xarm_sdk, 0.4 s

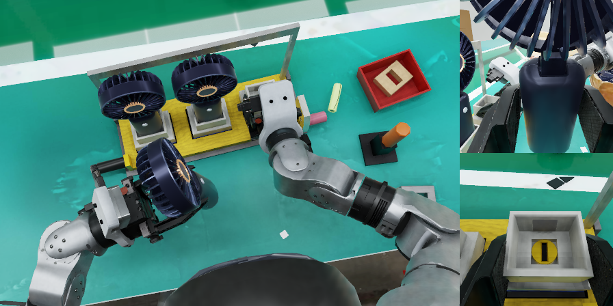R 356 -82 55, 88 6 -48, 7 -100 0, 50. L 198 45 196, 25 -96 12, -97 -25 6, 40. Camera 98 16 731, 24 -4 -97, -17 -99 0
right.set_servo_cartesian([356.0, -82.4, 55.4, -179.9, -61.5, 4.1])
right.set_gripper_position(513)
left.set_servo_cartesian([198.4, 45.1, 195.5, 25.0, -82.5, 79.4])
left.set_gripper_position(417)

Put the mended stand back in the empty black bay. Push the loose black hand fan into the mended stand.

right.set_servo_cartesian([354.2, -83.3, 55.2, -180.7, -60.5, 5.1])
right.set_gripper_position(80)
left.set_servo_cartesian([198.2, 45.2, 195.4, 24.9, -82.5, 79.6])
left.set_gripper_position(0)
